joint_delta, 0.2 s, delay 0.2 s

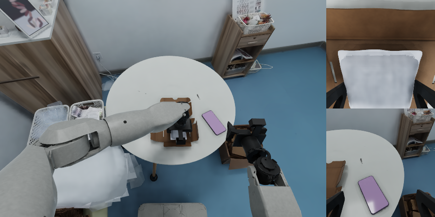R joints 30 -3 -4 125 -4 -26 0, 450 -256 234, 93 -3 -36, -3 -100 0, 89. L joints 51 22 -90 -77 -45 -26 66, 511 -20 33, 0 0 -100, -1 100 0, 80. Torso joints -135. Base. Camera 165 60 834, 52 0 -85, -1 -100 0

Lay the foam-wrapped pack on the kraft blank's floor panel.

L495495496517490498486459 B500500500
